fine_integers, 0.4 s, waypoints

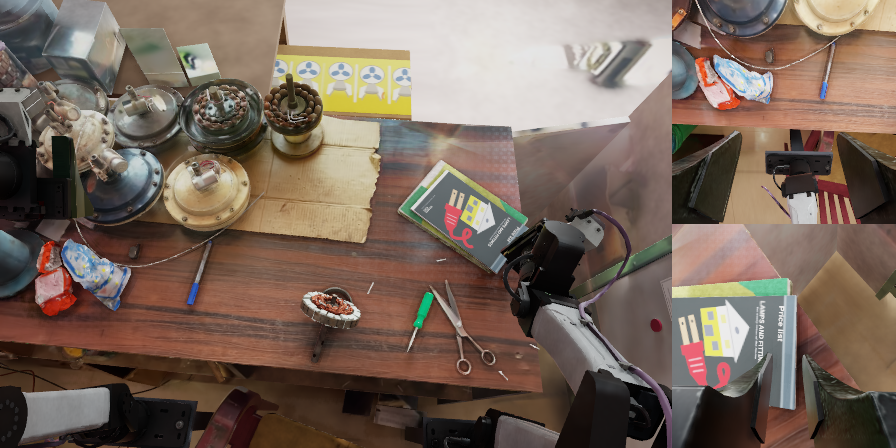R 358 -399 72, 76 -35 -55, -56 -78 -27, 27. L 268 357 320, 48 0 -88, 3 -100 2, 87. Camera 25 -50 827, 43 3 -90, 6 -100 0
35830,-39922,7163,25300,-10181,14601,2742,26835,35661,31990,30360,479,7733,8700

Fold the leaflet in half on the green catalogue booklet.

36911,-40463,6547,23176,-12049,16338,2716,26833,35661,31991,30360,479,7733,8700
